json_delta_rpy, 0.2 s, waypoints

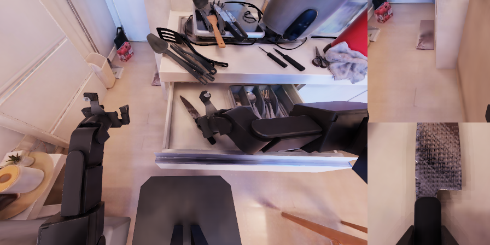R 436 -51 -116, 40 34 -85, 49 -87 -12, 22. L 513 300 -104, 93 2 -37, 1 -100 -1, 99. Base. Camera 217 25 282, 50 -2 -86, -1 -100 1

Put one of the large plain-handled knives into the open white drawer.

{"right": {"position": {"x": 0.7, "y": 0.2, "z": -4.5}, "rotation": {"roll": 0.0, "pitch": 0.1, "yaw": -0.4}, "grip": 0.37}, "left": {"position": {"x": 0.2, "y": -0.1, "z": 0.2}}}
